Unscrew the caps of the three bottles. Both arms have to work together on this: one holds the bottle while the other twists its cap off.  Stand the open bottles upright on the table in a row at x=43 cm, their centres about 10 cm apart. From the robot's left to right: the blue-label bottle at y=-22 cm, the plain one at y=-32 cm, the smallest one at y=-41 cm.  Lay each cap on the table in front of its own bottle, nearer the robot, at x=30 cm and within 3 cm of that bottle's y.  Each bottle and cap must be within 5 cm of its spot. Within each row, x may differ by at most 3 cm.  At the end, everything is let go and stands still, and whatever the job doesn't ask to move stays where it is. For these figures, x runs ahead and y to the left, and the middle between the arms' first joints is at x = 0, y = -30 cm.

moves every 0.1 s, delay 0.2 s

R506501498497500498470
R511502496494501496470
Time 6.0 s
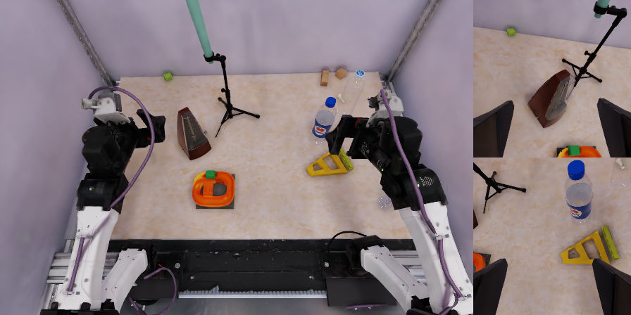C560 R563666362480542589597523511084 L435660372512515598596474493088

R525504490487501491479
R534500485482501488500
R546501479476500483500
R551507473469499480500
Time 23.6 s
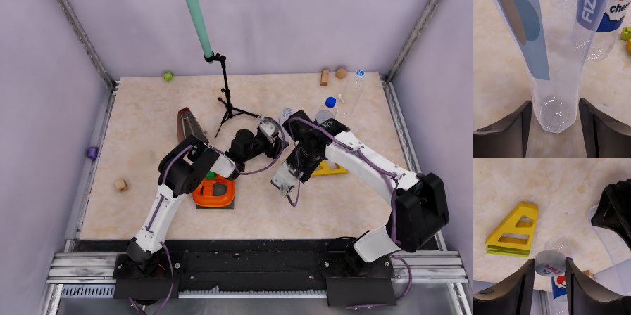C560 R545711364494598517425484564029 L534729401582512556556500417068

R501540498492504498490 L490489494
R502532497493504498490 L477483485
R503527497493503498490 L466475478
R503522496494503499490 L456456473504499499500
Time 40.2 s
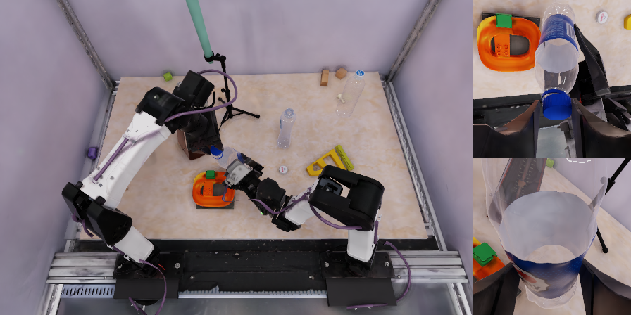C560 R489708366441500581573457553058 L479677359525591532585463537031

L501497488477437476490
R501502501 L501497489480446479490
R501503501 L500493489486463485490
R501503501 L499489489490478490490
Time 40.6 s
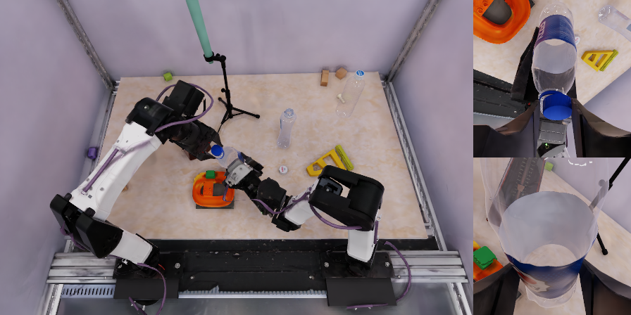C560 R489708366441499581574458553058 L479676357525592531546460579031

R501503500 L497482488494488495490
R500503500 L495476486496494497490
R500503500 L495477486497497498490
R500503500 L496484489498498498490
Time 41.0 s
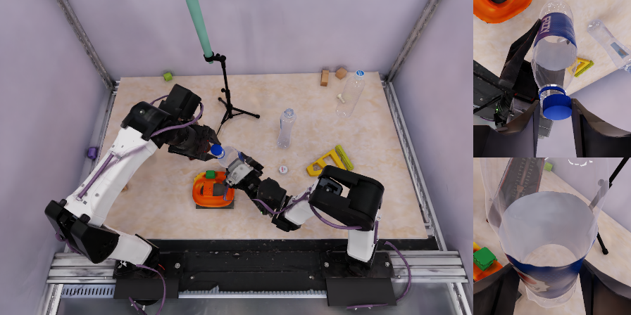C560 R489707367442499581575459553058 L478674355526592530529463588031

R500503500 L497493491498498499490
R500503499 L498495494
R500503500 L498494495
R500503499 L498494496
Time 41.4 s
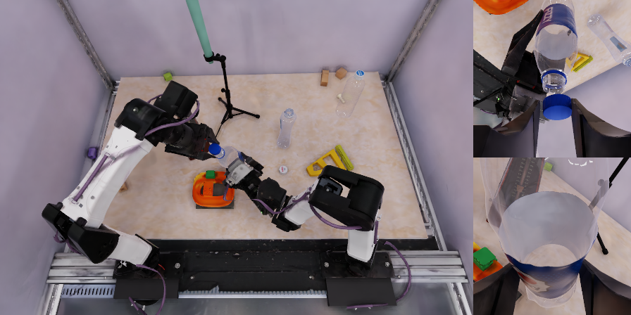C560 R489707367442499581575459553058 L478671354527592529528464589031

R500502500 L498494496
L499494497
L500494498
L500496499
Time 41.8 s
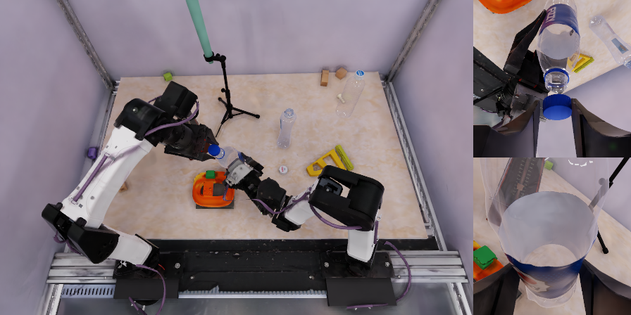C560 R489708367442500581574459553058 L477671353527592528527465590031

hold
hold
hold
hold
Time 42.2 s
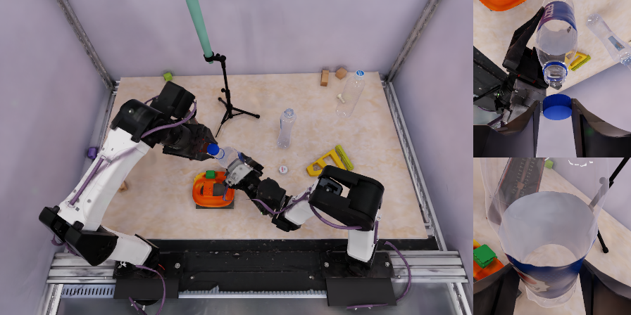C560 R489708367442500581574458553058 L477669353528592529526464590031

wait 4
R502501506497500503490 L501500501502509504490
R504503513494500506490 L501500501505518507490
R502506531488500511490 L501499502510532512490
R499508545483500516490 L501503502512544517490
R489510559480498520490 L500505501514552520490
R481516564477496521490 L500505500516557522490
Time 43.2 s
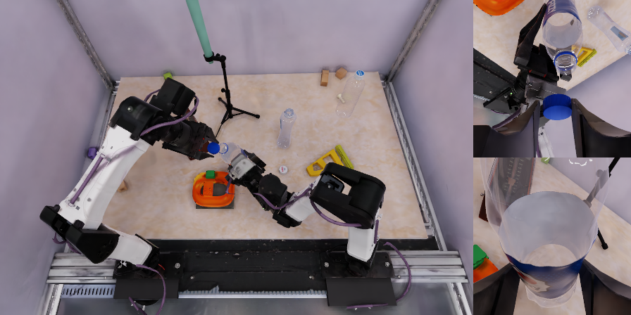C560 R492709375445502583578466552058 L478667353528591531546459579031

R474526556479494518490 L499505498516559523490
R470531547481493515490 L498504498517560523490
R473532528486493510507 L497505499517560523490
R476530515490494507500 L495506500518559524490
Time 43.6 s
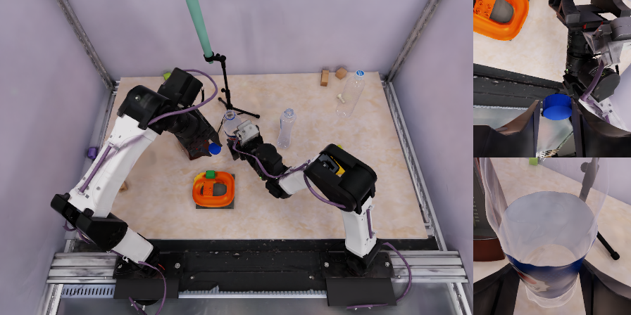C560 R489713398447505584584490554058 L480666353528591530584461538031

R484520504494495505500 L495506501518559524490
R489510502497497505500 L495505502519559524490
R493506500497497503500 L495504503519559524490
R494506499498497502500 L495504504519559524490
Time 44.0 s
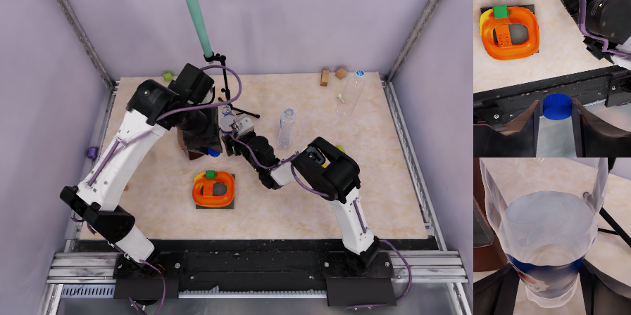C560 R484720401444509582582497557059 L480666352528591530594479474031

R495506499498497502500 L496504504519558524490
R495506498498498502500 L496504505519558524490
R495506498498498502500 L496504505520558524490
R495506498498498501500 L496503506520558523490
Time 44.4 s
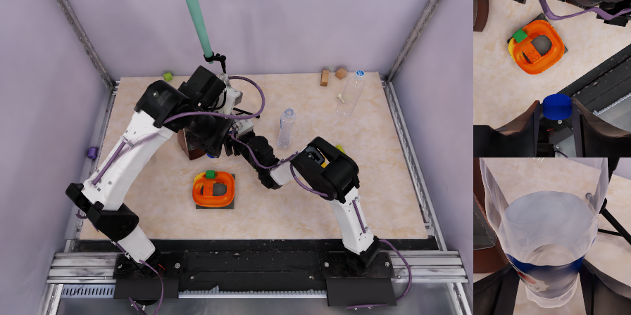C560 R484720401443509582582498557059 L480666351528591530572501431031

R496505499498498501514 L496503506520558523490
R498505499498499500510 L495503504520558523490
R499504499498499500507 L494501503520558522490
L495498503521559520490
